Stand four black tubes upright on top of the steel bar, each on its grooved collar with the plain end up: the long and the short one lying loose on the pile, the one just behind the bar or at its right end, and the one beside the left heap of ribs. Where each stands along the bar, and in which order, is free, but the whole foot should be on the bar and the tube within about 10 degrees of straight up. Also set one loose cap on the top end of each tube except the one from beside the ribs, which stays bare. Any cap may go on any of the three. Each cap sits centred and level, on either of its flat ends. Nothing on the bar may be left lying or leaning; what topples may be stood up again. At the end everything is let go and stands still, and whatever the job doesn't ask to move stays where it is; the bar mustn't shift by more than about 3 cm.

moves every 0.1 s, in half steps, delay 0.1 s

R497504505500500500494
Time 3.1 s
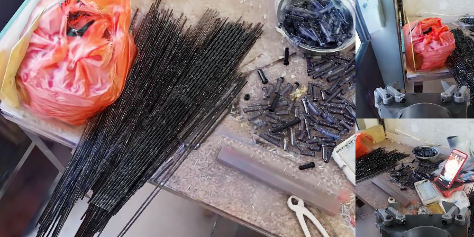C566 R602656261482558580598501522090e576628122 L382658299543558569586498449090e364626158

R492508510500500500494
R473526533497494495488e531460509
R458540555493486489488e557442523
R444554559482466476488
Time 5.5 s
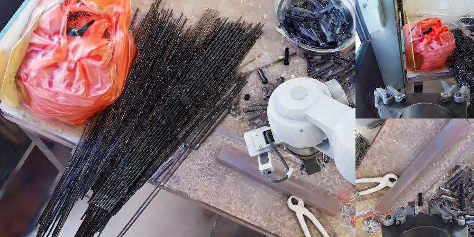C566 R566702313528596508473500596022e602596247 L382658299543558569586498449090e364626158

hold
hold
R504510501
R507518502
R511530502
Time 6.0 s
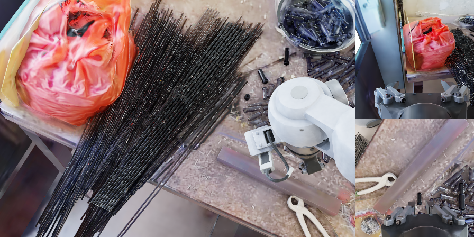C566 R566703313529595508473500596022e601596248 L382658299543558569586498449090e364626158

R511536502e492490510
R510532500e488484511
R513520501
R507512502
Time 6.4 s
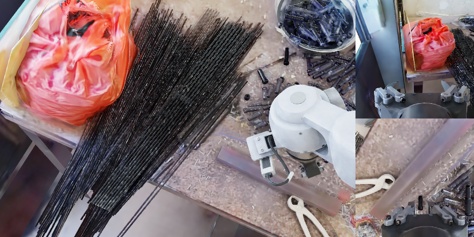C566 R568709314529595508473500596022e600596249 L382658299543558569586498449090e364626158

R502508500
R500506500500500502494
R500504500500502502494e493482506
R501502498498502500488e491482506
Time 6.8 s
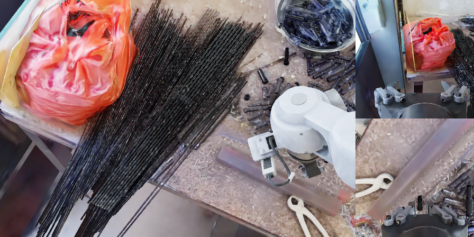C566 R569711314528596508474499597019e600596249 L382658299543558569586498449090e364626158

R504498501500500498490
R502500500500500500492
R500500498500500500494
R498500499500500500495
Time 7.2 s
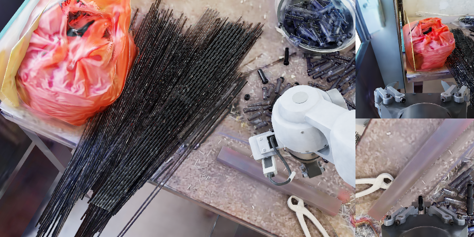C566 R569711314528596508474500597010e600595250 L382658299543558569586498449090e364626158

R498500500500500500495
R498500500500500500504
hold
hold
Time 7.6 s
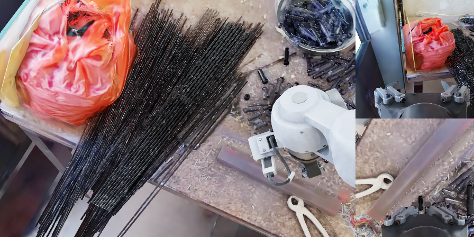C566 R569711314528596508474500597010e599594250 L382658299543558569586498449090e364626158

hold
R500498500
R500494498
R499476496
R501460494
R487458497507510519500e525476459
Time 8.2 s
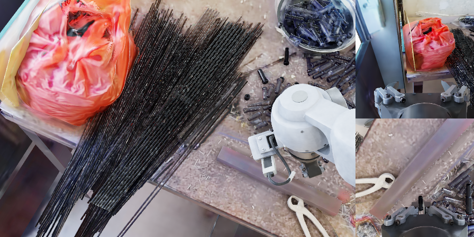C566 R569708313528596508474500597010e600593248 L382658299543558569586498449090e364626158

R469462501511520538500e544492434
R466468506517528552500
R456474506520532559500
R455482501519536563500
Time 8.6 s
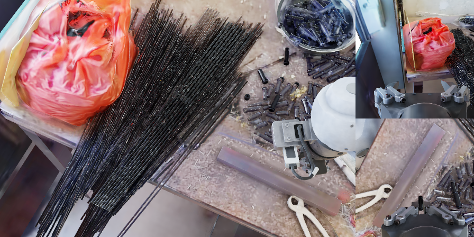C566 R562701314501599515492485599010e608594235 L382658299543558569586498449090e364626158

R451482502519534563500
R453484503520536565500
R451484500520536565500
R454488497517534564500
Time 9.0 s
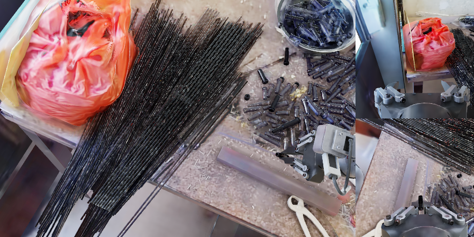C566 R551696316462586534528475593010e617604214 L382658299543558569586498449090e364626158

R452490497517534564500
R456496498517536564500
R453500495517534564500
R457514492514530556500e498512511
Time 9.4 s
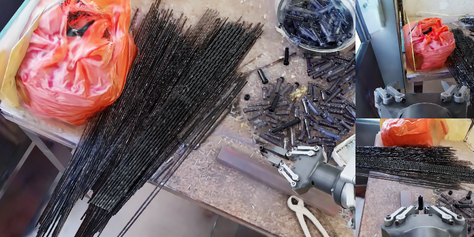C566 R541692318439554558560484578010e619610202 L382658299543558569586498449090e364626158

R459524491512528551500e495514538
R467538491508518535500
R479552491503510520500
R495538497500506508500
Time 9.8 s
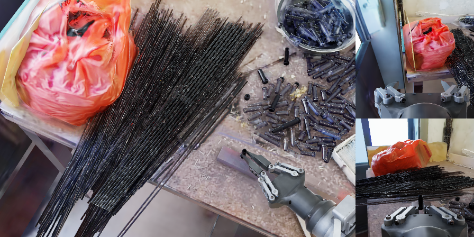C566 R533696317437527573575499566010e618613208 L382658299543558569586498449090e364626158

R501522498e495490532
R505510503e495480532
R502508501
R504506501
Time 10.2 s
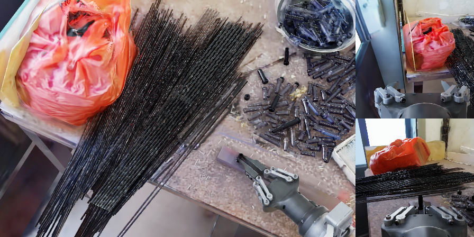C566 R532700316437526573576502565010e617614214 L382658299543558569586498449090e364626158

R505502503
hold
hold
hold
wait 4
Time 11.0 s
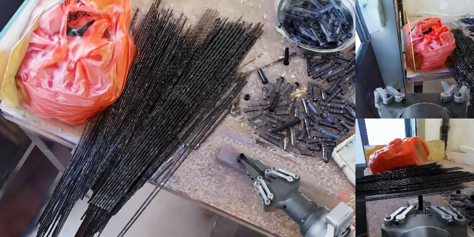C566 R533701317438526574577501564010e617614214 L382658299543558569586498449090e364626158

R500500498500500500514
R500500498500500500512
R500500500500500500509
R500500500
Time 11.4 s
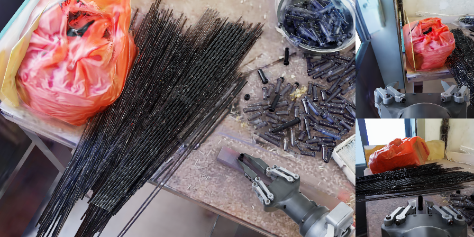C566 R533701317438526574577501564020e617614214 L382658299543558569586498449090e364626158

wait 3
R501498498
R503498495
R515488484
R525480475e507470476
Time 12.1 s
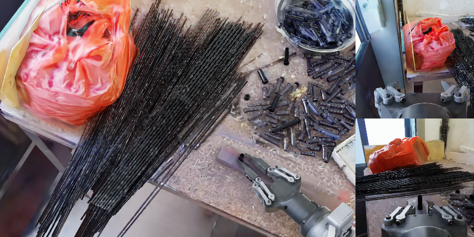C566 R534700315438526574576501564021e618612211 L382658299543558569586498449090e364626158

R540470486483514498500e510454448
R545460497468526495500
R532446523460538497500
R523448544453546495500
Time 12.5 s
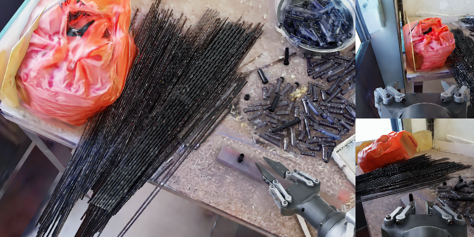C566 R543697314450542576585509551021e619606203 L382658299543558569586498449090e364626158

R512452559452544495500
R510464566450544496500
R511480571447546492500
R514488577448546490500
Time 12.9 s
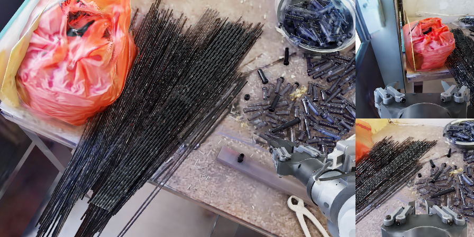C566 R549692324478573565598519511021e617599212 L382658299543558569586498449090e364626158

R520498582448546490500
R522504583449548492500
R524508581453546491500
R525510576457542492500
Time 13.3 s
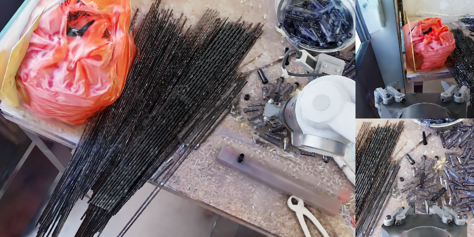C566 R551694337500594534595510471021e604593243 L382658299543558569586498449090e364626158

R524520566472530494500e450608576
R513530554486518503500e462590546
R507524529494508501500
R506512515
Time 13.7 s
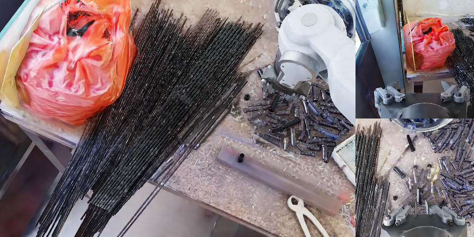C566 R555699348508599515589500454021e593606258 L382658299543558569586498449090e364626158

R503504503
Re500512500
Re500512500
hold
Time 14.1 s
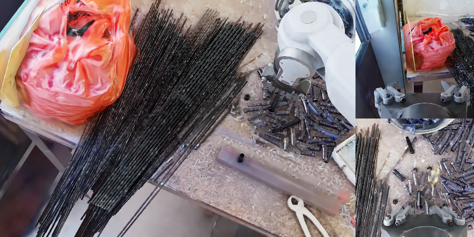C566 R555700349508599515588500453021e592608259 L382658299543558569586498449090e364626158

hold
hold
R502506501
R501514504
R501524504
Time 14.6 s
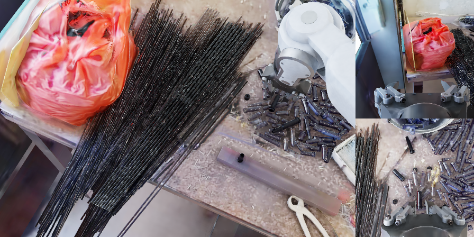C566 R555700350508599515588500453021e592609259 L382658299543558569586498449090e364626158

R499530504
R501526504e497526503
R499522502e496524501
R496512501
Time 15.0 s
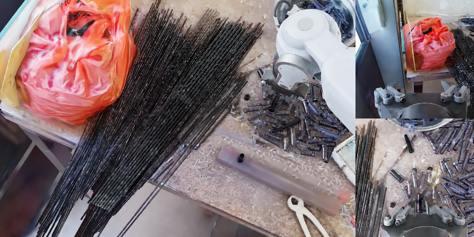C566 R556705350509599515589499453021e591612260 L382658299543558569586498449090e364626158

R497506503
R497502505500500502494
R497502503500500502494
R496500501500500500489
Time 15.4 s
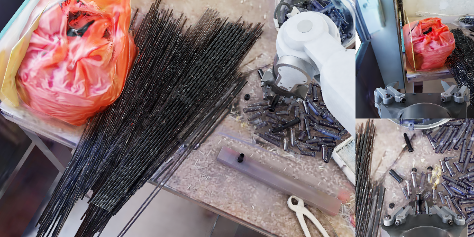C566 R556706350508599515588500453018e591613260 L382658299543558569586498449090e364626158

R496500501500500500491
R496500501500500500492
R496500501500500500493
R496500501500500500495
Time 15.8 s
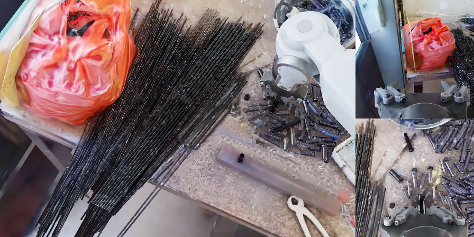C566 R556706350508599515588500453011e591613260 L382658299543558569586498449090e364626158

R498500500500500500495
R500500500500500500504
hold
hold
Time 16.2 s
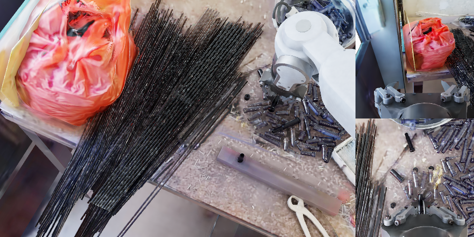C566 R555706351508599515589500454011e590613260 L382658299543558569586498449090e364626158

R500496500
R500490500
R504466491
R508440484
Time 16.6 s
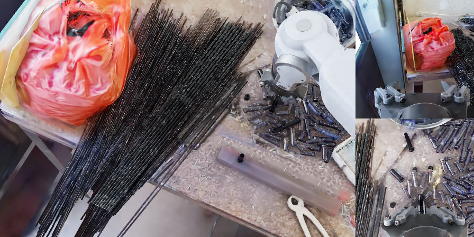C566 R556705350508599514588499453011e592613259 L382658299543558569586498449090e364626158

R525436459502476501500
R534444436502452501500
R555464419502440500500
R519486450500460500500
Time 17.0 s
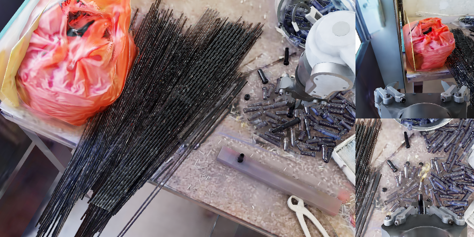C566 R560695342504599517596501472011e599604251 L382658299543558569586498449090e364626158

R556492425497446495500e411224490
R599496400498432492500e409258471
R614498374496418493500e458332438
R613510355492410494500e500398424
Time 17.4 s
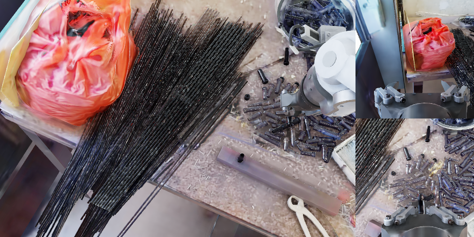C566 R561694336498598521600501504011e592573249 L382658299543558569586498449090e364626158

R596526345491408496500e523444425
R571550359489416498500e521476452
R551566385490428500500e514498480
R528568429494466501500
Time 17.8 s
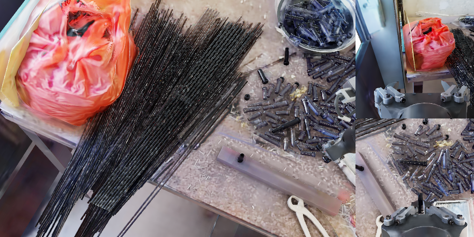C566 R576700315491598516582499557011e593563240 L382658299543558569586498449090e364626158

R511560469498492500500
R502538483
R500520490
R501508496e487494513
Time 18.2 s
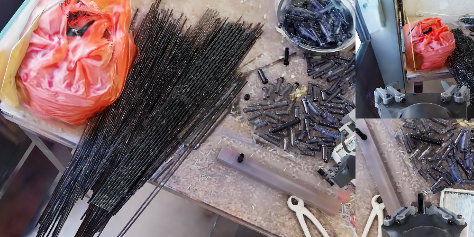C566 R578710309489598513576500565011e594566241 L382658299543558569586498449090e364626158

R501504498e483492514
R503502497498500499514
R503502497498500500508
R503502495
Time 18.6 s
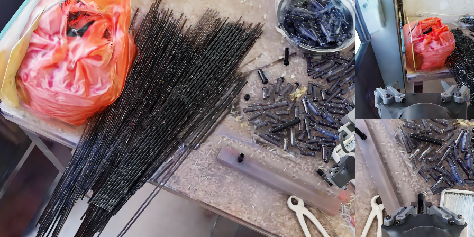C566 R578710309489598513576500565016e593565243 L382658299543558569586498449090e364626158

R503502495
hold
hold
R500498498495500497500
R500498500492500492500
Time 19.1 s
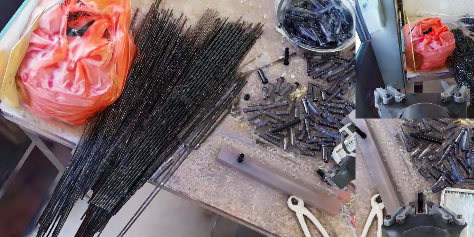C566 R578711308489599512576501565019e591565245 L382658299543558569586498449090e364626158

R499498502477500481500
R499498502464500470500
R497498511465498467500e367500606
R498502509468500471500e363514597
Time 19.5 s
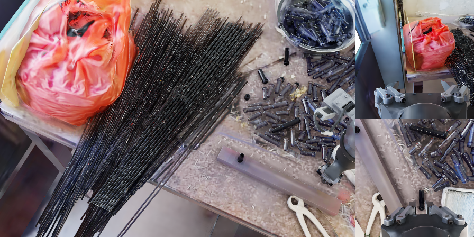C566 R578710307504600493577501564019e580565255 L382658299543558569586498449090e364626158

R509502504478500478500
R508502506489500488500
R506500501495500495494e461504518
R500500500498500499494e464498513
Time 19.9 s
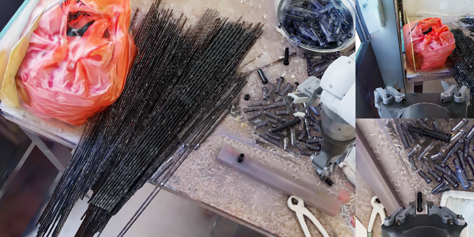C566 R579711308516597480577501564018e563567267 L382658299543558569586498449090e364626158

R502500501500500498490
R502500501500500498492
R498500500500500498493
R498500500500500500495
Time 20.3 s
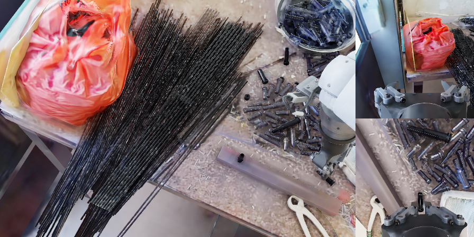C566 R579711308517596480577501564011e559567269 L382658299543558569586498449090e364626158

R498500500500500500495
R500500500500500500504
hold
hold
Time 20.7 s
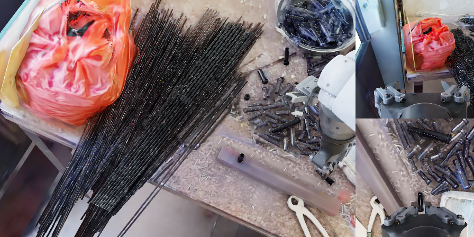C566 R579711308517596480577500564011e559567268 L382658299543558569586498449090e364626158

hold
R500496500
R500494500
R496476501
R494460499
R484450502518498514500
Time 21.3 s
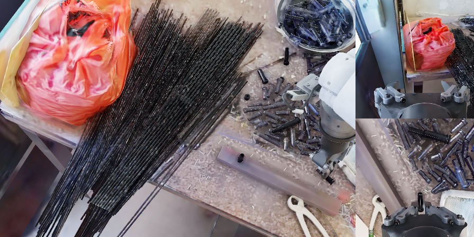C566 R578707309516597480577501564011e561563265 L382658299543558569586498449090e364626158

R476450502534498529500
R462456495543500543500e594432395
R446464497549498548500e608458386
R442476491551498549500
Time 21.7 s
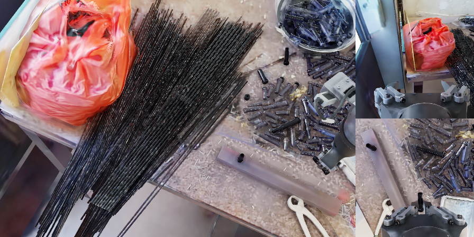C566 R572699311494600506575501566011e573554251 L382658299543558569586498449090e364626158

R435484493554498553500
R432492492554498555500
R433496494554498555500
R435502493552498553500e606624427
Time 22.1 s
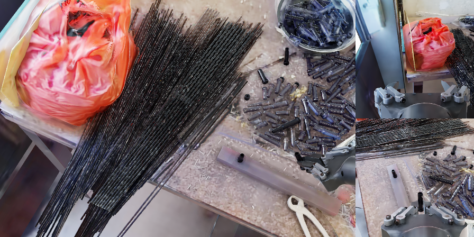C566 R559694313458579544573501569011e597561230 L382658299543558569586498449090e364626158

R437508495552498553500e591648443
R443508501549500550500
R456514504543500543500
R462526503529500528500e518618506
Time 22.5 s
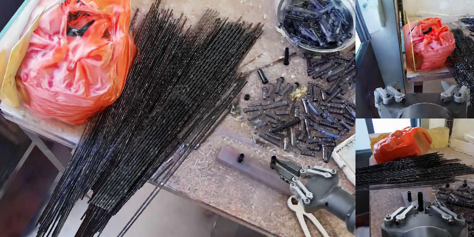C566 R546694312434537565570501571011e613587221 L382658299543558569586498449090e364626158

R469542501516502515500e519610477
R485522506508502508500
R499512506
R504504507e507520478
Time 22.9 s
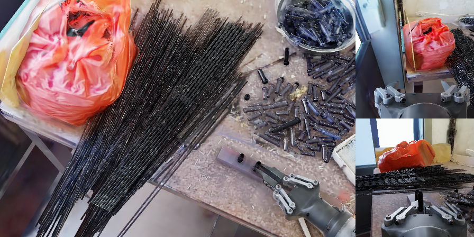C566 R540700312431523568570501571011e616605221 L382658299543558569586498449090e364626158

R500504502e509522471
R504500501
hold
hold
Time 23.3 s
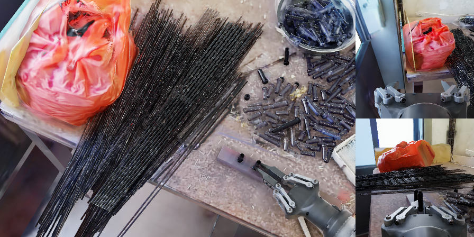C566 R540700312431522568570501571011e617608218 L382658299543558569586498449090e364626158

hold
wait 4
R500500500500500500514
R500500500500500500511
R498500500500500500508
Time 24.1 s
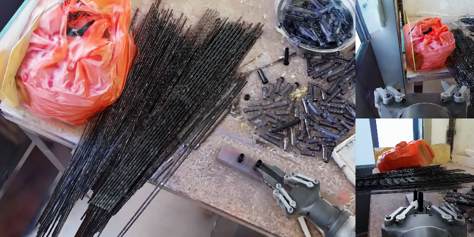C566 R541700312431523568570500571017e617608218 L382658299543558569586498449090e364626158

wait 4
R501496498
R503492495
R513470485
R521450474e516488414
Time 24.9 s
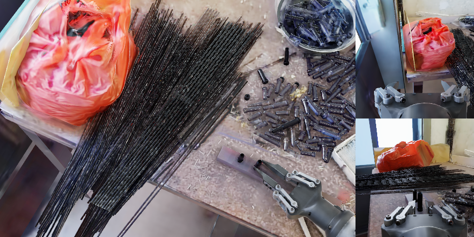C566 R542699312431523569570500571021e617607213 L382658299543558569586498449090e364626158

R527416475488506493500e516478352
R524386482478512487500
R506398542473516482500
R498440595466518477500
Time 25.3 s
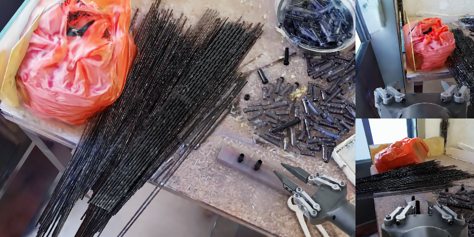C566 R549686308438539568575504565021e619603192 L382658299543558569586498449090e364626158

R496482618463516474500
R498512620460518472500
R506534618458520469500
R507534622458518469500
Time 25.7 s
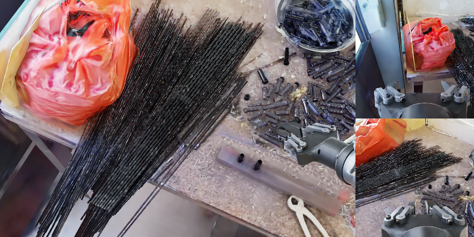C566 R549686330458569559585508552021e616595214 L382658299543558569586498449090e364626158

R509540623458520471500
R513542624460522471500
R513544614467518475500
R511540613475514481500e336470646
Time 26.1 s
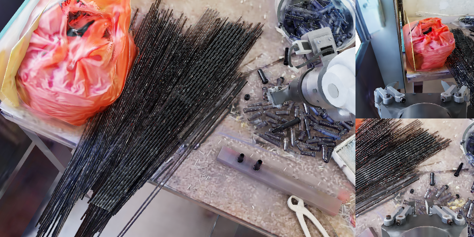C566 R549696353481591537592503538021e597587250 L382658299543558569586498449090e364626158

R516540585487510489500e368480602
R529526571499504488500
R523518536
R505514513
